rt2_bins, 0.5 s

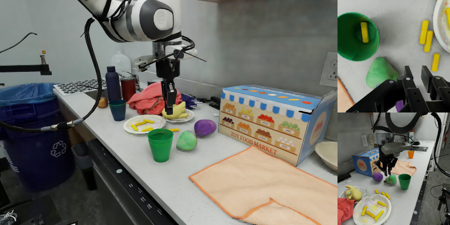R 569 96 124, 2 2 -100, 54 84 3, 21. Camera 163 -340 351, 63 68 -37, 73 -69 -2

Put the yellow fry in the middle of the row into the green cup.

0 159 147 114 128 129 126 194
